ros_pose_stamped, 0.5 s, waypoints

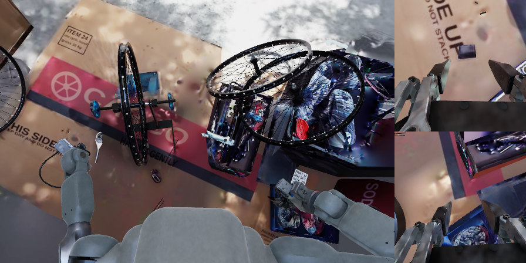R 228 -301 236, 26 37 -89, 82 -57 0, 49. L 421 555 65, 34 37 -87, 74 -67 0, 59. Camera 73 -6 1461, 31 0 -95, 1 -100 0
right_pose: {position: {x: 0.2280, y: -0.3006, z: 0.2364}, orientation: {x: -0.863, y: -0.450, z: -0.203, w: 0.106}}
right_gripper: {position: 0.0491}
left_pose: {position: {x: 0.4211, y: 0.5555, z: 0.0651}, orientation: {x: -0.883, y: -0.391, z: -0.237, w: 0.105}}
left_gripper: {position: 0.0595}

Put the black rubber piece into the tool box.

right_pose: {position: {x: 0.2280, y: -0.3004, z: 0.2364}, orientation: {x: -0.863, y: -0.450, z: -0.204, w: 0.106}}
right_gripper: {position: 0.0498}
left_pose: {position: {x: 0.4386, y: 0.5807, z: 0.0136}, orientation: {x: -0.867, y: -0.426, z: -0.231, w: 0.114}}
left_gripper: {position: 0.0603}
